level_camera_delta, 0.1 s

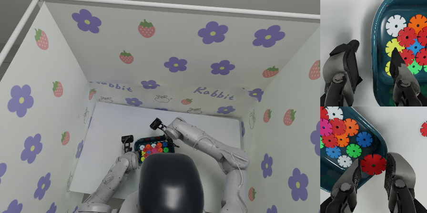R 55 1221 396, -16 98 14, 63 -1 78, 30. L -143 1276 312, 5 89 45, 98 -12 14, 36. Camera 1337, 1 90 44, 100 -1 0

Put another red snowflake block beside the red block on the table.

R543510541505509505496 L499492500500500500502
